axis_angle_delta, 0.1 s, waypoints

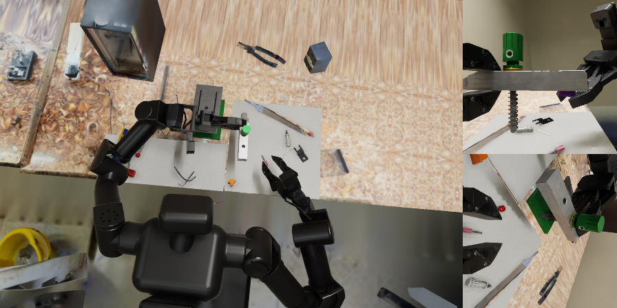R 342 -247 133, 71 51 -49, 63 -76 12, 35. L 454 -130 199, 7 -99 -13, 6 14 -99, 26. Camera -20 -146 1445, 28 3 -96, 13 -99 0

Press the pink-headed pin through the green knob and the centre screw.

right position: -0.9 -0.6 -3.0; rotation: 0.70 -0.01 -0.71 3.9; gripper: 3.4
left position: 0.0 0.0 0.0; rotation: -0.37 -0.41 0.83 0.9; gripper: 0.0
